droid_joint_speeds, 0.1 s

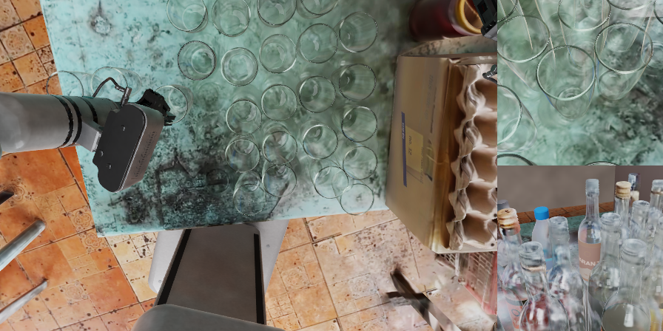R joints 15 123 -84 -88 -162 -46 173, 517 -225 243, 80 13 -58, 14 -99 -3, 64. L joints -13 -98 114 89 121 74 -104, 238 161 119, -2 -38 -93, -98 17 -5, 5. Camera 353 54 689, -26 -7 -96, 27 -96 0

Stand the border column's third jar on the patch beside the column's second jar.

[0.00, 0.00, 0.00, 0.00, 0.00, 0.00, 0.00, 0.00, 0.00, -0.02, 0.02, -0.03, 0.02, -0.02, 0.01, 1.00]
